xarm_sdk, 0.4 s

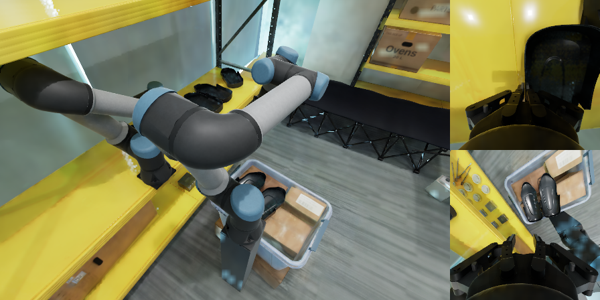R 323 -110 282, -18 20 -96, -57 -82 -7, 40. L 202 419 57, -7 16 -99, -99 6 8, 3. Camera -351 -385 848, 58 38 -72, 54 -84 0
right.set_servo_cartesian([323.1, -109.6, 281.8, -175.8, 15.0, -33.5])
right.set_gripper_position(400)
left.set_servo_cartesian([201.7, 419.1, 57.2, 175.5, 8.8, -94.4])
left.set_gripper_position(31)

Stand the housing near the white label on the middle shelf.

right.set_servo_cartesian([323.0, -109.6, 281.6, -175.8, 15.0, -33.5])
right.set_gripper_position(399)
left.set_servo_cartesian([199.8, 421.0, 55.3, 175.6, 8.8, -93.7])
left.set_gripper_position(3)
